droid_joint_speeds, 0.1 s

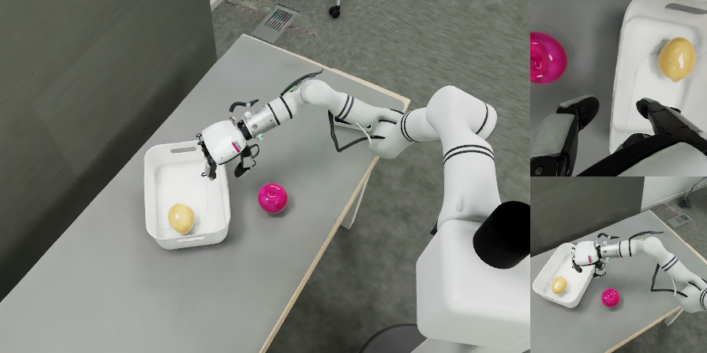R joints 27 -63 -87 83 75 -54 -57, 435 215 119, 12 13 -98, 64 75 18, 46, tips 35 35 149, 34 107 156, 9 70 85, -9 71 80, -29 73 76. Camera -12 687 1143, 30 -43 -85, -83 -56 0

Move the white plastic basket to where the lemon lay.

[-0.09, -0.26, 0.02, -0.63, 0.31, 0.24, -0.90, 0.47, 0.000, 0.000, 0.000, 0.000, 0.000, 0.000, 0.000, 0.000, 0.000, 0.000, 0.000, 0.000, 0.000, 0.000, 0.000]
